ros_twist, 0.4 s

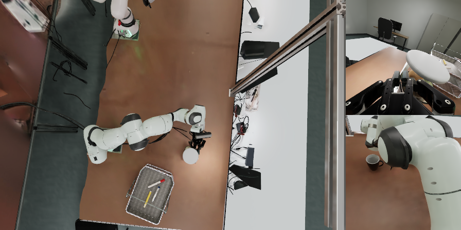R 693 -1 169, 9 -96 -28, -92 -18 34, 5. Camera 498 129 1531, -1 10 -100, 99 11 0

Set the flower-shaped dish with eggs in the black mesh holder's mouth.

twist: {linear: {x: 0.002, y: -0.010, z: -0.013}, angular: {x: 0.05, y: 0.03, z: 0.02}}
gripper: {position: 0.000}
